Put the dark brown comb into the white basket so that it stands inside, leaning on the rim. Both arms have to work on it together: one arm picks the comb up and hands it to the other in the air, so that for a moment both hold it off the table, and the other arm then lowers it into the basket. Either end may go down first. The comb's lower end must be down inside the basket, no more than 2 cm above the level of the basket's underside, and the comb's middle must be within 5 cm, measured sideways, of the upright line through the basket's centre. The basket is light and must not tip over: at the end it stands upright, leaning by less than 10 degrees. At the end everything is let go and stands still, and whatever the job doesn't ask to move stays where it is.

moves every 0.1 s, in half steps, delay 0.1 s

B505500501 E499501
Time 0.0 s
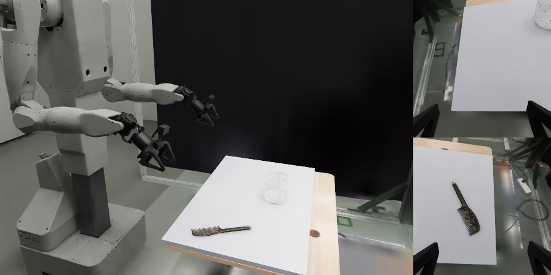C520 R469616491574559467468488406089e327588547 L512619631576563485469516406089e366588669 E500553

L497502497 B510500500
L497504497 B515500500
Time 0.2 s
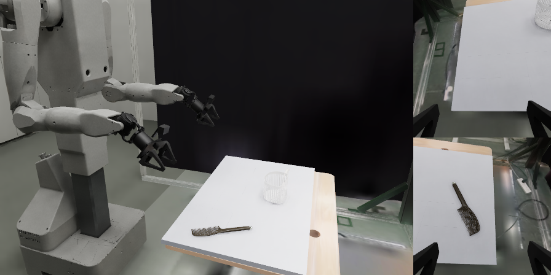C520 R469616491574559467468488406089e328588546 L513619630576563485469516406089e367588669 E500553

L497502497 B518500500
L497502497 B519500500
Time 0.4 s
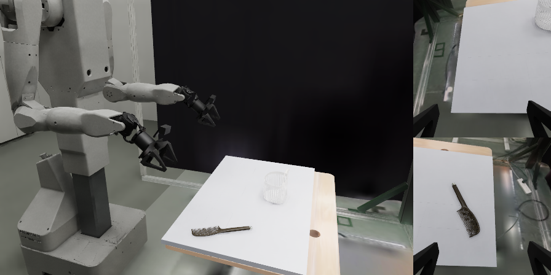C520 R471616490574559467468488406089e329588546 L515619630576563485469516406089e369588669 E500553

L497502497 B519500500
B520500500
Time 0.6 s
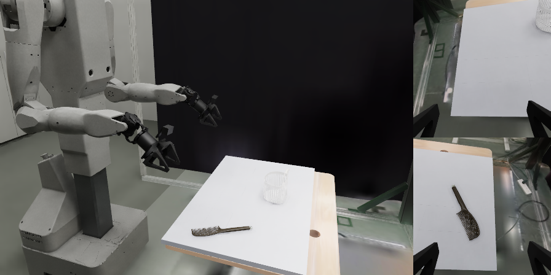C520 R474616489574559467468488406089e332588545 L517619629576563485469516406089e371588668 E500553

B520500500
B520500500
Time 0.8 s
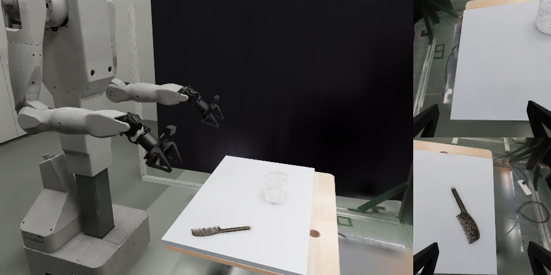C520 R476616488574559467468488406089e334588544 L519619628576563485469516406089e373588667 E500553

B520500500
B519500500
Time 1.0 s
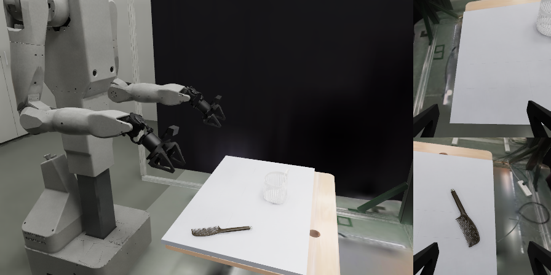C520 R478616487574559467468488406089e337588543 L522619627576563485469516406089e376588666 E500553

B519500500
B519500500
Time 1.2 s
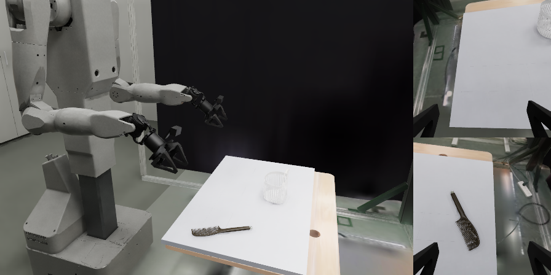C520 R481616487574559467468488406089e339588543 L524619626576563485469516406089e378588665 E500553

B519500500
B520500500
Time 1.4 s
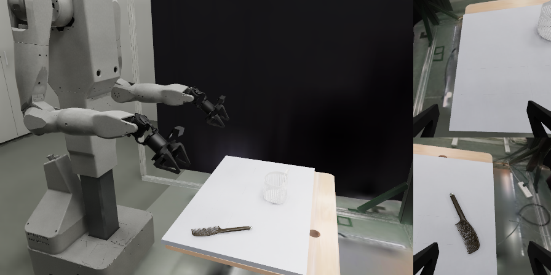C520 R483616486574559467468488406089e341588542 L526619626576563485469516406089e381588664 E500553

B520500500
B520500500
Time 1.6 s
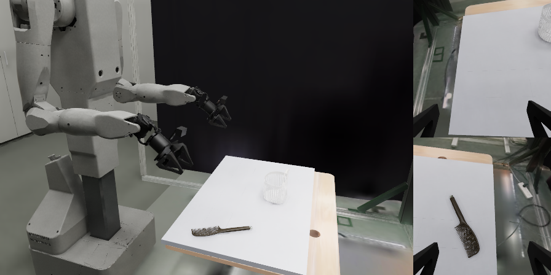C520 R485616485574559467468488406089e344588541 L529619625576563485469516406089e383588664 E500553

B520500500
B519500500
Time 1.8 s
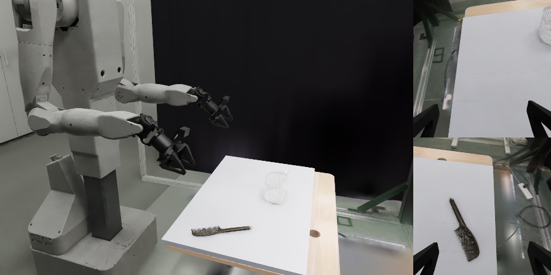C520 R488616484574559467468488406089e346588540 L531619624576563485469516406089e385588663 E500553

B519500500
B519500500
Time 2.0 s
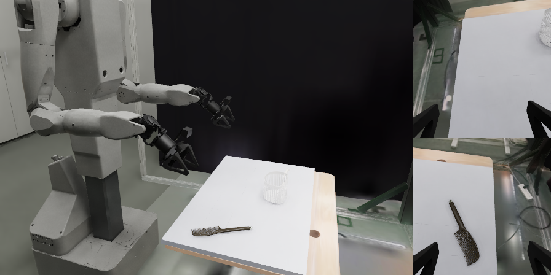C520 R490616483574559467468488406089e348588539 L534619623576563485469516406089e388588662 E500553

B519500500
B520500500
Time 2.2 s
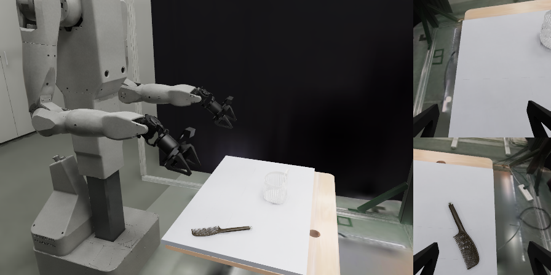C520 R493616483574559467468488406089e351588538 L536619622576563485469516406089e390588661 E500553

B520500500
B520500500
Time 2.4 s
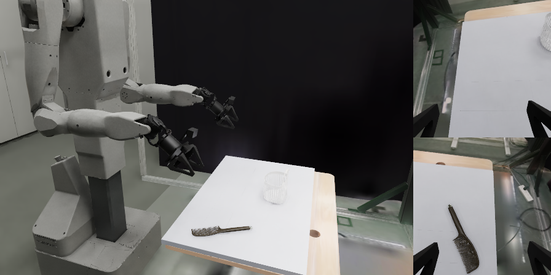C520 R495616482574559467468488406089e353588538 L538619622576563485469516406089e392588660 E500553

B520500500
B519500500
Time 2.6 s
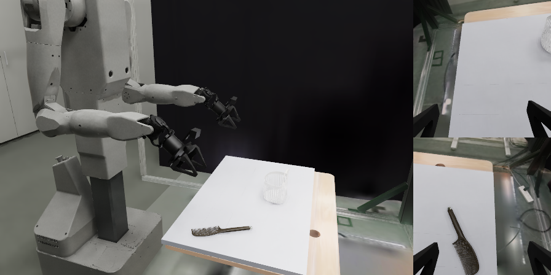C520 R497616481574559467468488406089e356588537 L541619621576563485469516406089e395588660 E500553

B519500500
B519500500
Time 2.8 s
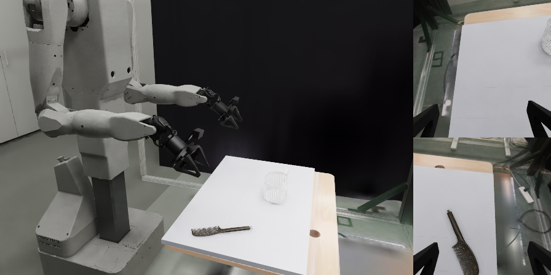C520 R500616480574559467468488406089e358588536 L543619620576563485469516406089e397588659 E500553

B519500500
B520500500
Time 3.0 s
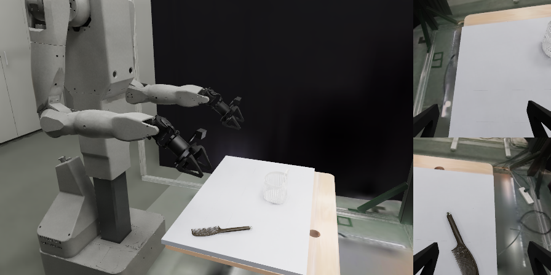C520 R502616479574559467468488406089e360588535 L545619619576563485469516406089e400588658 E500553

B520500500
B520500500
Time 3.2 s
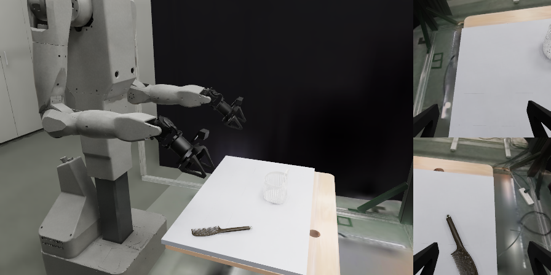C520 R504616479574559467468488406089e363588534 L548619618576563485469516406089e402588657 E500553

B520500500
B520500500
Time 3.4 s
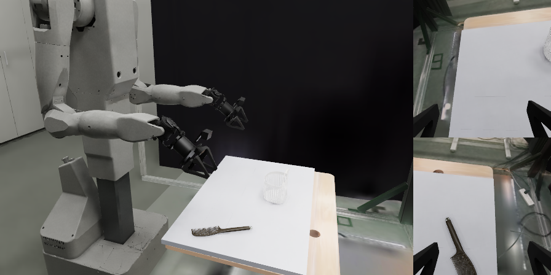C520 R507616478574559467468488406089e365588534 L550619618576563485469516406089e404588656 E500553

B519500500
B519500500
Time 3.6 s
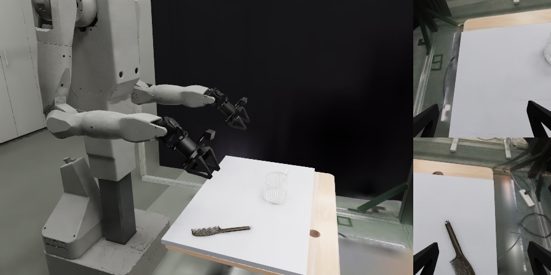C520 R509616477574559467468488406089e367588533 L553619617576563485469516406089e407588655 E500553

B519500500
B519500500
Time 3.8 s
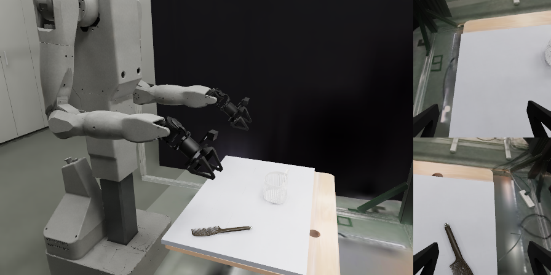C520 R512616476574559467468488406089e370588532 L555619616576563485469516406089e409588655 E500553

B520500500
B520500500
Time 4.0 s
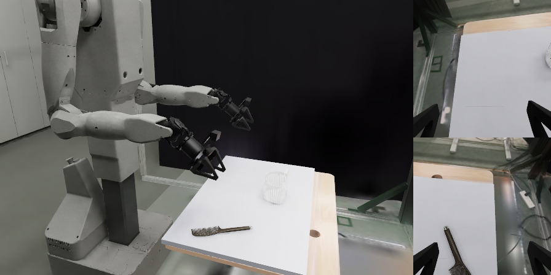C520 R514616475574559467468488406089e372588531 L557619615576563485469516406089e411588654 E500553

B520500500
B520500500
